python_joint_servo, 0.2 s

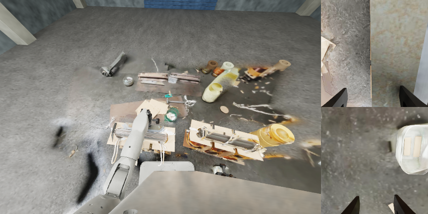R joints 31 -30 9 59 -36 -21 5, 76 -480 183, 14 0 -99, -14 -99 -2, 36. L joints 5 8 -14 -79 -80 6 84, 486 173 426, -4 -1 -100, -99 10 4, 55. Torso joints -473. Base. Camera 161 59 1291, 51 0 -86, 0 -100 0
right.servo_j([0.534, -0.519, 0.161, 1.029, -0.627, -0.363, 0.091])
right.gripper.move(0.036)
left.servo_j([0.082, 0.137, -0.237, -1.384, -1.396, 0.105, 1.470])
left.gripper.move(0.055)
torso.move(-0.473)
base.move(0.000, 0.000, 0.000)

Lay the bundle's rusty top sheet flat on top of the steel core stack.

right.gripper.move(0.037)
left.servo_j([0.077, 0.138, -0.237, -1.407, -1.396, 0.107, 1.482])
